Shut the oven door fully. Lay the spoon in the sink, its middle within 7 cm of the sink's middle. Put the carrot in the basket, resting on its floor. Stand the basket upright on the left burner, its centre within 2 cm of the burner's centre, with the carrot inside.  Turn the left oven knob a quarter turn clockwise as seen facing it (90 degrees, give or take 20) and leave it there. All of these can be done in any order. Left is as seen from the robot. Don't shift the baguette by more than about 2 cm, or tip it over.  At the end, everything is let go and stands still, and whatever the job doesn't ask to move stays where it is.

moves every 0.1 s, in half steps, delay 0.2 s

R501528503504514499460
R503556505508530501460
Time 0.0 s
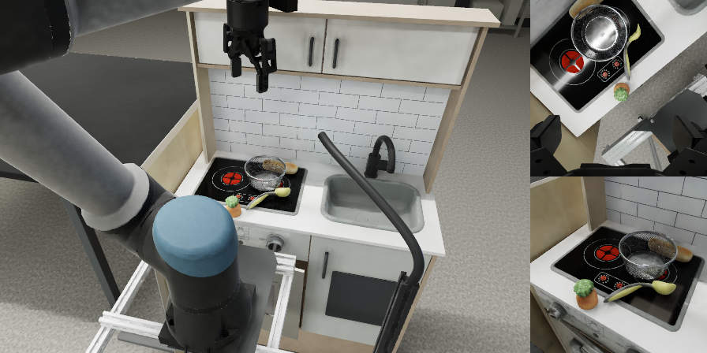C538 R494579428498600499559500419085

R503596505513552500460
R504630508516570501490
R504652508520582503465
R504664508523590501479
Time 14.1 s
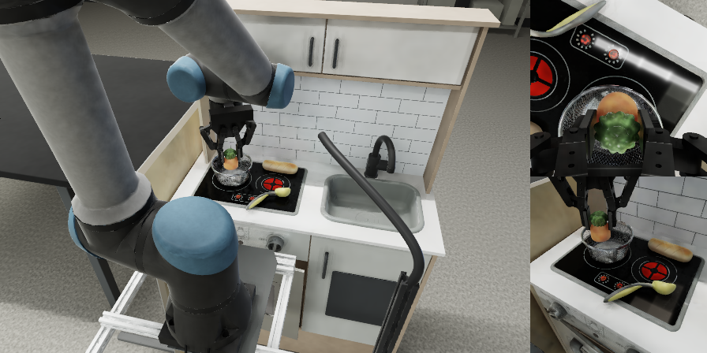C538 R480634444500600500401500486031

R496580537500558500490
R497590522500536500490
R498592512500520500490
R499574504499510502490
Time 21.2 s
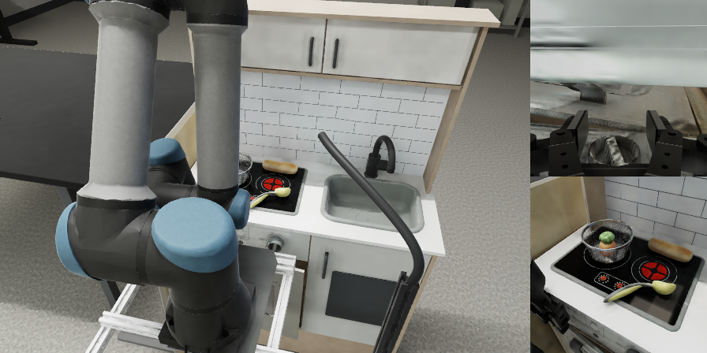C538 R463678412516599504404515522045

R501346484494502506500
R509328486496504507500
R548338508499520510487
R585354529502538511487
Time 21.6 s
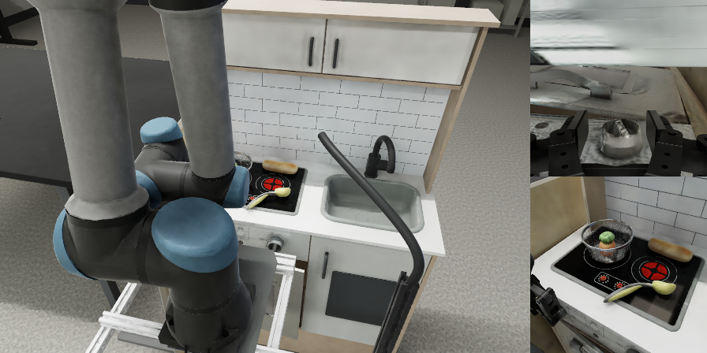C538 R462663410514599500403514522045

R624380553504556514487
R650400568506570515490
R665416579506578515500
R674424584508582515500
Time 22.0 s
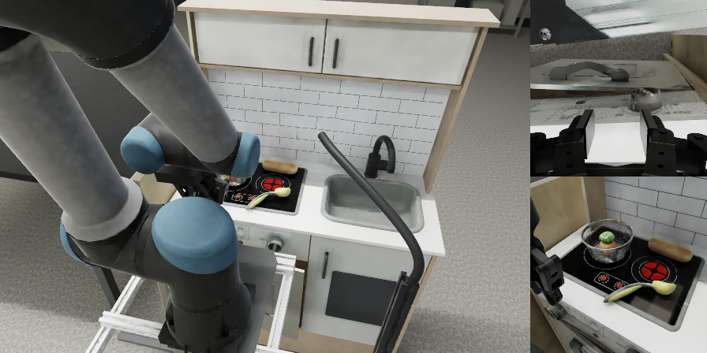C538 R473647414509600499408509538032

R658436575506574513500
R638448566504564512500
R598462546504544508500
R562476529503528505500
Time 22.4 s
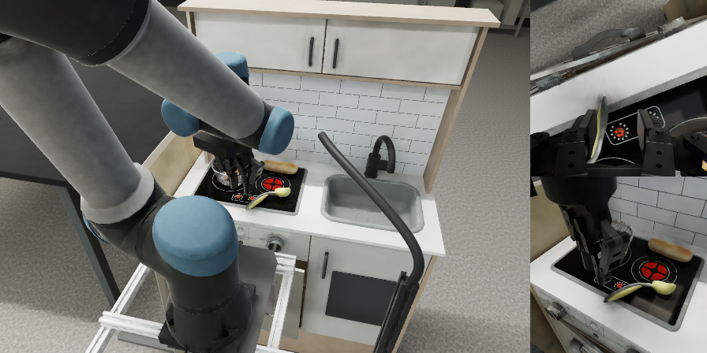C538 R492639423502600499424502565032

R535486516501514503500
R518490510502508501500
R509494505
R505494504
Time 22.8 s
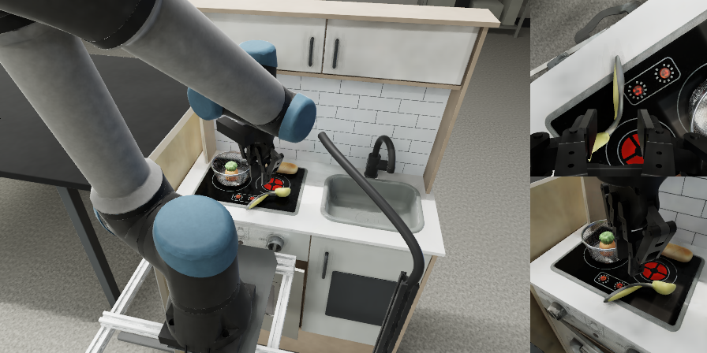C538 R499637426500600500432500573032

R503496503
hold
hold
hold
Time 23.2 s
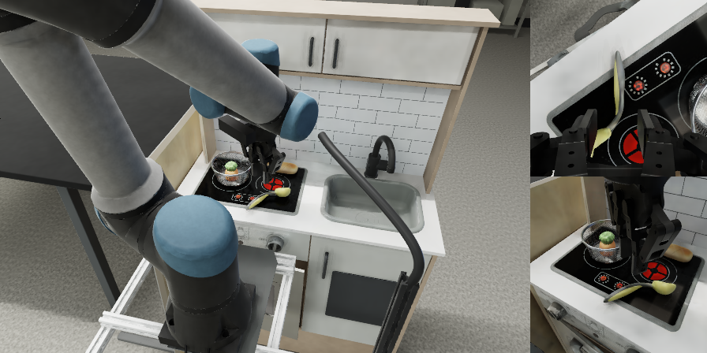C538 R500636427500600500433500574032

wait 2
R498524499500498500500
R496546499500496500500
R495574496500494500500
R493594496497494501500
R491594495497494501500
R492588493497494501500
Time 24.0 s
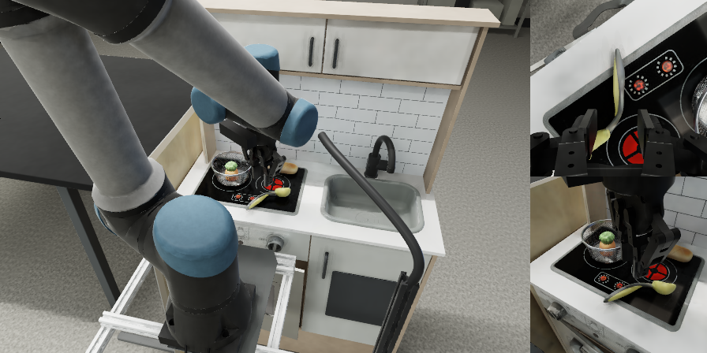C538 R500641427501600501432500573032

R492566493
R494548494
R494532494500496500468
R496522494500498500468
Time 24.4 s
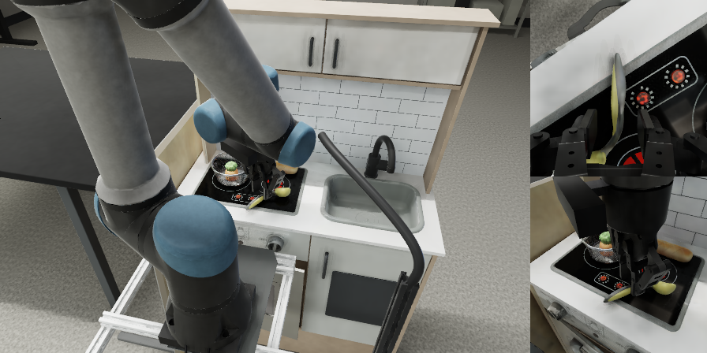C538 R500650427500600500431500572032

R496514494500498500468
R495510496
R495508496497500501479
R496502494497500501490
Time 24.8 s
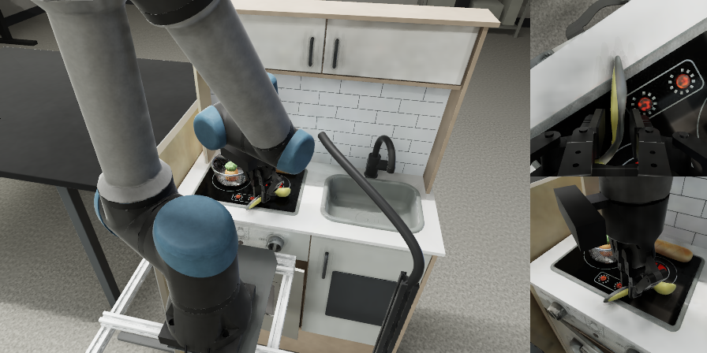C538 R500652427501600501430500572011

R496484494497500501489
R496464494497500501489
R495450496
R497442497
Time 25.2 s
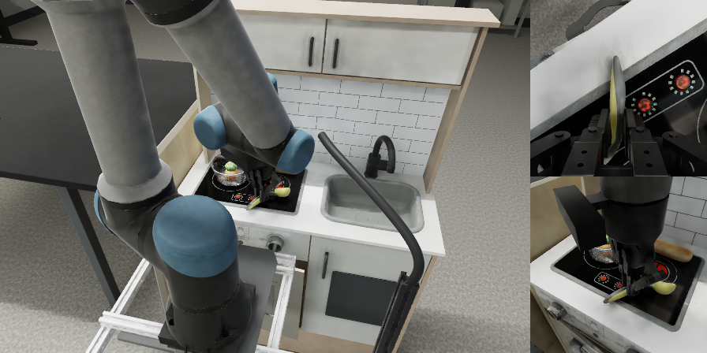C538 R499651427500600500430500572011

R499454497
R499468497
R498482499
R498490499
